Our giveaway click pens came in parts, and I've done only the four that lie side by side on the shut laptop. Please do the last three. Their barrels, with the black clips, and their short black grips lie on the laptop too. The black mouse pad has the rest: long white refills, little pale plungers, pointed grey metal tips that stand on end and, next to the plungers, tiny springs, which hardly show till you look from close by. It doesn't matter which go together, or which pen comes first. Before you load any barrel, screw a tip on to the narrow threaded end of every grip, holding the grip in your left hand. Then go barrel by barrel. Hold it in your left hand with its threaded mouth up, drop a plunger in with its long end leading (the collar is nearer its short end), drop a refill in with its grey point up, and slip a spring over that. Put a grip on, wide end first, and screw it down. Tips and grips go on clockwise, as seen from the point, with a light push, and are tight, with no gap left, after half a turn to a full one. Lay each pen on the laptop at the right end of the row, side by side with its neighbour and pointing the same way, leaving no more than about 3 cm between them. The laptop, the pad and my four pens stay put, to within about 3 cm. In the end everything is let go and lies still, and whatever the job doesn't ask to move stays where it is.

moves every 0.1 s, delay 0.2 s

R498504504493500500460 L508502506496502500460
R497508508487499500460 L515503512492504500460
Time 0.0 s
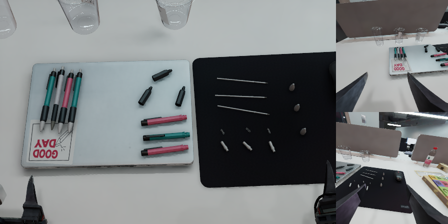C564 R572675315491509599599486510089 L430684313501525597600505497088

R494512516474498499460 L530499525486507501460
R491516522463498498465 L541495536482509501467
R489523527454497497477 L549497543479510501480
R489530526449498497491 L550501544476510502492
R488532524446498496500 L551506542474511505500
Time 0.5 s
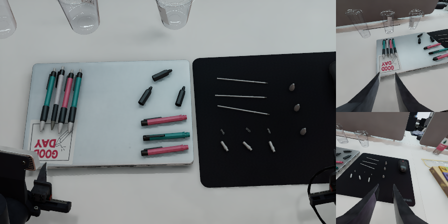C564 R569681322490549587598489518027 L443688322512552585598505483029

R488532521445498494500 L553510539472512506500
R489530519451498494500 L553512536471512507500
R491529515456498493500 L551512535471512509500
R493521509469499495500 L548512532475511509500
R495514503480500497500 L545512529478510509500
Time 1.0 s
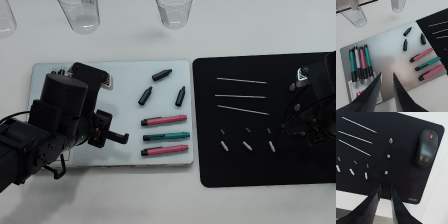C564 R563697339497599517596498528022 L470692347518586549593502462024

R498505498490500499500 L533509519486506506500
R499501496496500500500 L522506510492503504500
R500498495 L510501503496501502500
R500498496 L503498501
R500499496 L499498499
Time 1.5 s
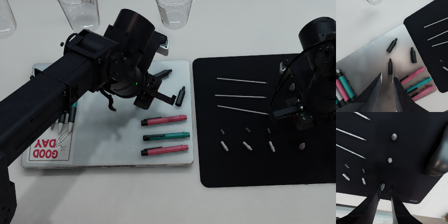C564 R562701340500600501596500529022 L486696358514595529588501453024

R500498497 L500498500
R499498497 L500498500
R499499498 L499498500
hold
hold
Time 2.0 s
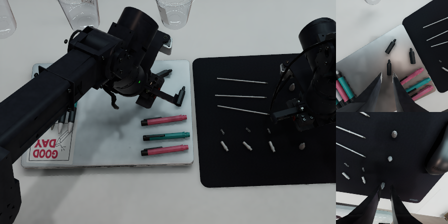C564 R562700339500600499596500529022 L485696358514595528588501453024

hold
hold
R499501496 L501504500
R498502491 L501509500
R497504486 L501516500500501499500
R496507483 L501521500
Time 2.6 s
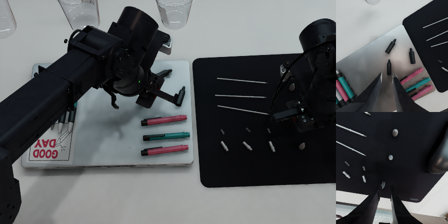C564 R562701337500600499596501529022 L485696358514595528589501454024

R496511487 L502517501
R497514493 L502512501
R499515498 L502508501
R499515501 L501506500
R499512503 L501504500
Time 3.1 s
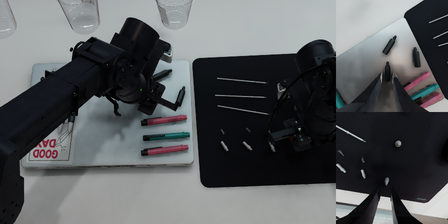C564 R561706331500600499596501529022 L486703358514595528589501453024

R500510502 L501503499
R500508501 L501503499
R500506501 L500503499
R500504501 L500503499
R500504500 L501503499
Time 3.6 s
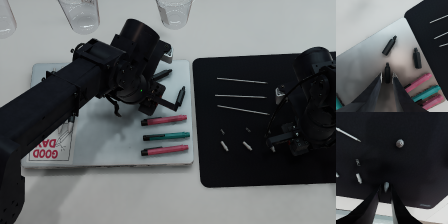C564 R560709331499600500596501529022 L486703358514595529589500453024

R500503500 L501503498
R500503500 L500502499
R500503500 L500502499
R500502500 L500502498
R500502501 L500502498
R500502501 L500502499
R500502501 L500502499
R500502501 L500502499
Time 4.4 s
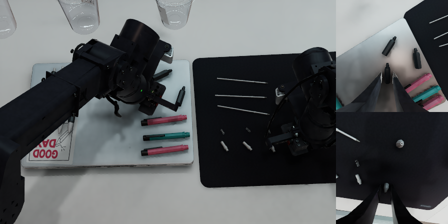C564 R560709331499600500596501529022 L486703358515595529588501453024

R500502501500500499479 L500502498
R500502501500500499479 L500502498
R501502499499500500491 L500502499499500500476
R501502499499500500492 L500502499499500500476
R501502499499500500492 L501502497499500500489
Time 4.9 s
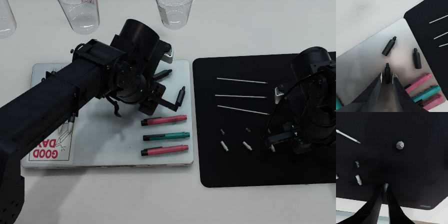C564 R560709332500600500596500529009 L485703359515594529589501453012

R500502499500500500492 L501502497499500500490
L501501498499500500490
R501502499 L501501497
R501502499 L501501497
R501502499 L501502497
R501502499 L501502497
R501502499 L501501497
R501502499 L501501497
R501502499 L501502497
R501502499 L501502497
R501502499 L501501497
R501496499 L501495497
R501490499 L501489497
R497478499499494501492 L502478495501502497490
R493467499500487501492 L502466496506502494490
R483466498502470503492 L505463490516507483490
R476470496502457505492 L508467485524511474490
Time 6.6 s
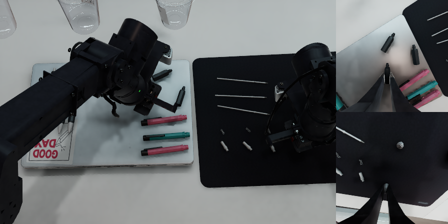C564 R559703332499600500594501535009 L486699355518595527587497452012

R470474496503447506492 L513471481533516468490
R468475497505442506492 L515470482539518465490
R467476497506440506492 L516468482544521466490
R467476497507439506492 L516465481547522468490
R468476497508439507492 L514463479545520474490
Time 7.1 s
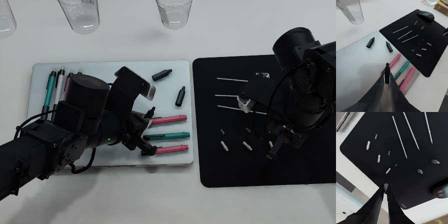C564 R548693330492600501549503587009 L489695342559565548571486431012

R467476496508439507492 L513462476541517478490
R467477496510440506492 L509468480530511485490
R467478495510440506492 L506473485520506491490
R468478496511440507492 L503480495511501495490
R468478495512440507492 L501488499506500497490
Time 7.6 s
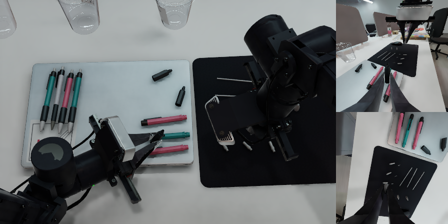C564 R533682330479598501451489586009 L495685330587513548548509413012

R467478495514440507492 L500492503504499498490
R467478494515441508492 L500493503503499499490
R466480494515441508492 L500493503503499499490
R465483494516441508492 L500493504503499499490
R463492494514448508492 L500493503
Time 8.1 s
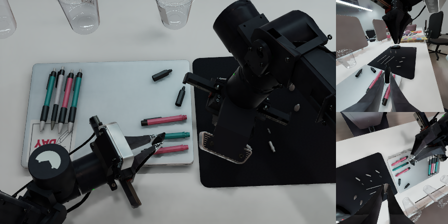C564 R519674331469595498406470519009 L495684329587510548547511412012

R462498494513456508492 L499495503
R470503495509471505492 L499497502
R477503496506483504492 L500498502
R489500498503493502492
R495497499501497502492
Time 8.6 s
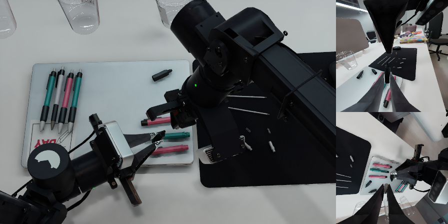C564 R501674330463593492421464450009 L495683330587508549547513413012

R499495500
R500496499
R500496499
R500496499
R501497499
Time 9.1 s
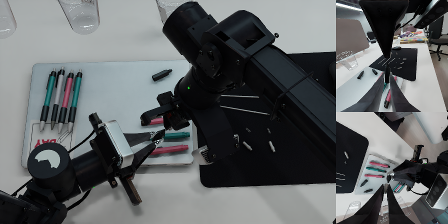C564 R500675330462592493422464448009 L495683330587508549547513413012

R501498499
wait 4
R499500500
R497502501
R495506501
R493509502
R493511502
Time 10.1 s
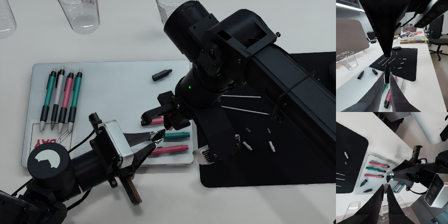C564 R500674330461592492423463448009 L495683330587508549548513413012

R494511501
R496509501
R497508501
R498506501
R499505501
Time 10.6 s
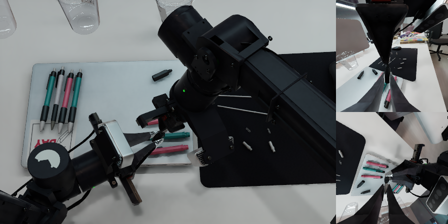C564 R498677330461592492424463447009 L495683330587508549548513413012

R499505501
R499504501
R499504501
R499503500
hold
hold
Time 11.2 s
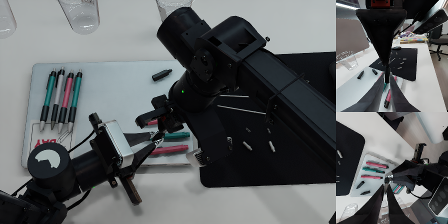C564 R497677330461592492423463448009 L495683330587508549548513413012

hold
R500501501491521498492
R500502500481542497492
R499503500476555496492
R498503500474558496492
R497503499473559496492
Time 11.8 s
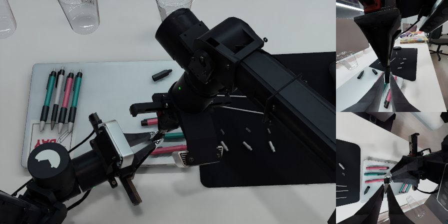C564 R498678330462592492409461490009 L495683330587508549548513413012

R497503499473559497492
R496503498473559497492 L500498499
R495503498473559497492 L501498499
R495503498473559497492 L501498499
R495502499474558498492 L501497498
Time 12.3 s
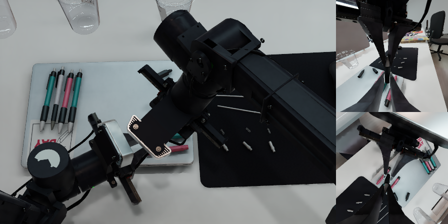C564 R498680328462592492441482579009 L495683330586509550548512413012

R495501499474558498492 L502497498
R495500499474559498492 L502497498
R496499500474559498492 L502496498
R496499501474559498492 L502496498
R496499501474559498492 L502497498
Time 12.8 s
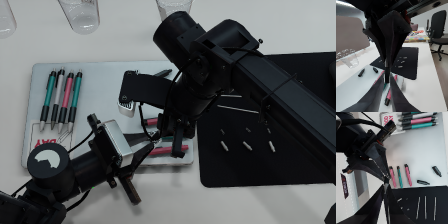C564 R496680327461592491528521594009 L495684330586510550549512414012

R496500502475559498492 L502498498
R497500502475559497492 L502498498
R498499503475559497492 L501498498
R498499504475559497492 L501498499
R498499504475559496492 L501498499
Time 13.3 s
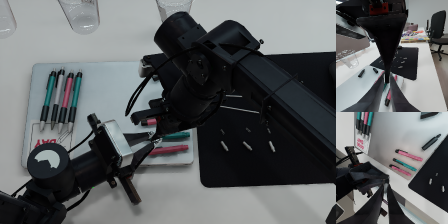C564 R494679328460591491589541521009 L495683330586509550549512414012

R499500504475559496492
R500499504476560496492
R500500505476560495492
R500500506476560495492
R501500505476559495492
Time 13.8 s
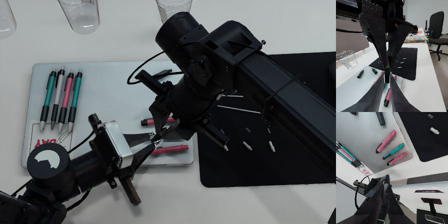C564 R494678329460591491567523429009 L495683330587509549547513413012

R500500500500500500492
R500500500500500500492
L499501502
R500500501497507500492 L499501502
L499500502
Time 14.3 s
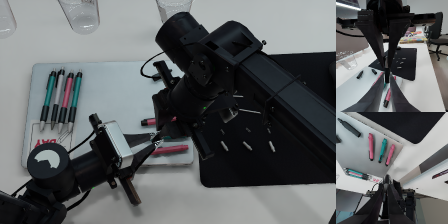C564 R494678329460591491540509409009 L495683330587508548547512413012

hold
L499501502
L499501501500499500515
L499501501500499500515
L499501501499499500511
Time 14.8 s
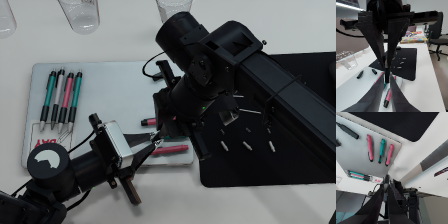C564 R494678330460591492538508408009 L495683330587508548547513413014

L497511501495498502500
L497512501494498502500
L497509501496498501500
L498506501497499501500
L499503501
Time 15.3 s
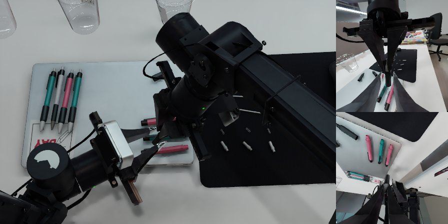C564 R494679329460591491537508408009 L496682330587507548547514413025

hold
R506499502501499500492 L496499499
R512498505 L492499498499499501500
R530500507505493497492 L491503508493497508500
R545502508509487495492 L491507518487496515500
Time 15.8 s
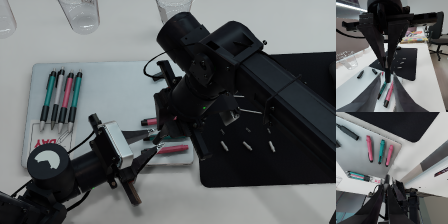C564 R496679331460591492538508408009 L494682330586509549548513413025

R560507507514478492492 L496516537477493527500
R566511505517472490492 L500525549470491536500
R569513504517467488492 L500531552467494544500
R568513505516464487492 L499536548465498547500
R569514505513463486492 L497534542468502544500
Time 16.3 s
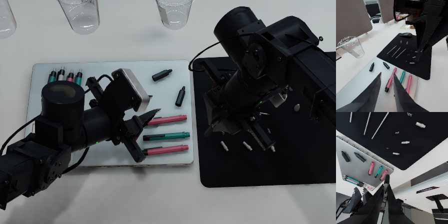C564 R523682333471596498566518427009 L494684352568556548555506417025

R569514504510462485492 L496530537471505539500
R569515503507462485492 L495521523479505527500
R569516503504461486492 L493515508486504517500
R565518503501467488492 L495506499492503508500
R561520503500472490492 L497501496496502503500
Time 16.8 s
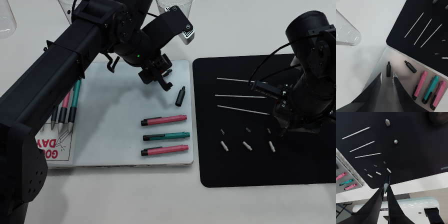C564 R555689335491600501596509475009 L494695372530594518551501414025

R545522501500482494492 L498499495
R530522501500489496492 L499499497
R513518501500494498492 L499499497
R505515501500497499492 L499499498
R501510500 L500498498
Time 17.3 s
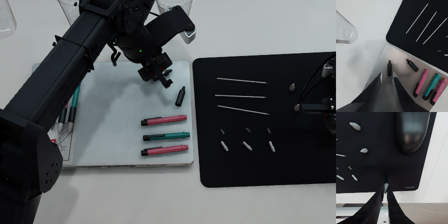C564 R574698336499600500600501500009 L493696371527595515550500413025

R501507499 L500498499
R501504499 L500498500
R500503498
R500502498
R501502498
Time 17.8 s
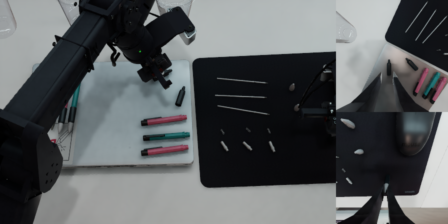C564 R574700336499600501600501501009 L493696371527595515549499413025

R501502498
R501502498
R501502499
hold
R500501499499500499515 L501505500
R500501499499500499515 L501510500
R501501499499500499512 L500516500501501500500
L501518501
R500494500 L501512503
R500489500 L501507504
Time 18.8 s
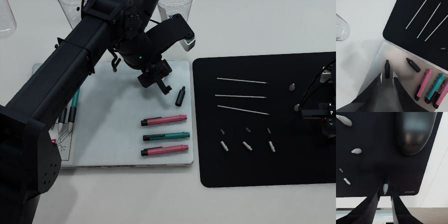C564 R575701335500600499600500501023 L493702370527595513548498412025

R497481505501499500500 L501503503
R494475508501497500500 L500503501
R484483519500491500500 L500503500
R477496526499486500500 L500503500
R473513530498483500500 L499503500500500500476
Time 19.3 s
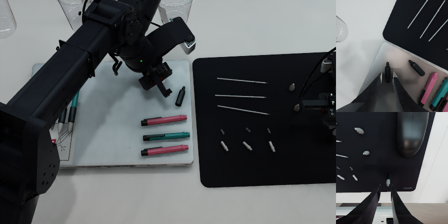C564 R572693340500600500600500505023 L493703371528595515548500412025

R474521531499483500500 L499503500500500500476
R481519524500487500500 L500503498500500501488
R486514518501492500500 L500502498500500501490
R494504511501496500500 L500502498499500501490
R498501505 L500502498499500501490
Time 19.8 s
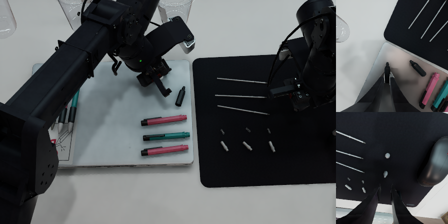C564 R561702351500600498596501527023 L493703371528595516548500412012

R500498502 L500502499
R500498501
hold
hold
hold
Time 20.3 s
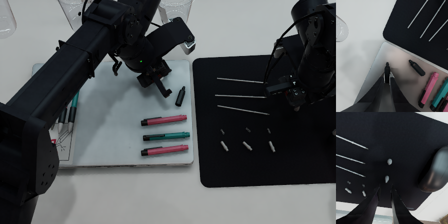C564 R561702352500600498596500528023 L493703371528595515548500412012

R499502502 L499496500
R499505502 L499490500
R499510502 L500479496503499496490
R499514503 L501469493506498493490
R499515502 L503465484515497481490
R499514502 L506465476522496471490
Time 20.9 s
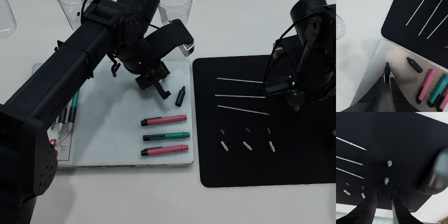C564 R561705353500600498596500529023 L492700368528595515549500413012

R499510501 L508468471528497461490
R499507501 L510468470533499456490
R499503501 L509467465534503454490
R499502500 L508463463535506454490
L507461461531508461490
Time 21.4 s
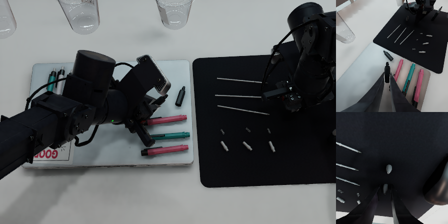C564 R561709353500600498596500529023 L493695347568558545553504415012

L504460460528508468490
R499501500501500500477 L502468469519505480490
R499501500501500500477 L502474477512503488490
R500501500500500500489 L501482489507501494490
R501501500500500500492 L500488497504500496490
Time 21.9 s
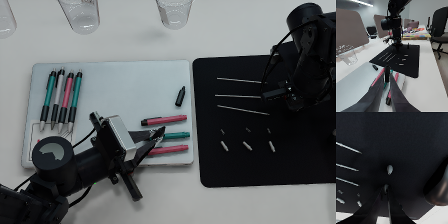C564 R560709353500600499596500529009 L495685331586511549548511413012

R501501500500500500492 L499491501503500498490
R500501500500500500492 L499492501503500498490
L499493501
L499493501
L500495500
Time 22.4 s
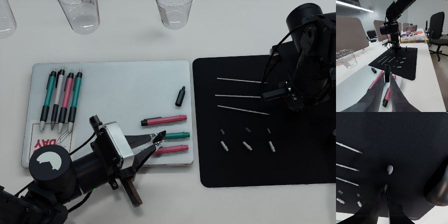C564 R560709353500600499596500529009 L495684330587508549548512413012

L500497500
L500498500
hold
hold
hold
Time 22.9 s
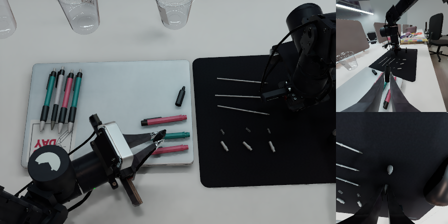C564 R560709353500600499596500529009 L496683330587507549548513413012

R500494500
R500488500
R497477498500494500492
R493467497501487501492
R482465493502470503492
R473468490503457505492
R466473487503446507492
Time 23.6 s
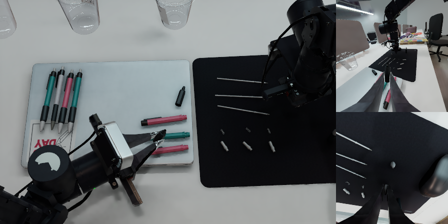C564 R558700352500600500590500544009 L496683330587506549548513413012

R465475487505442508492
R465475487506440508492
R464476486507439507492
R464476485508439507492
R463475486509439507492
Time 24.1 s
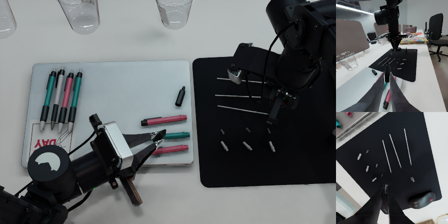C564 R546691346490599501532502595009 L496683330587506549548513413012

R464474486510439508492
R464475485511440508492
R465475484512440508492
R464475484513440508492
R464475484514440509492
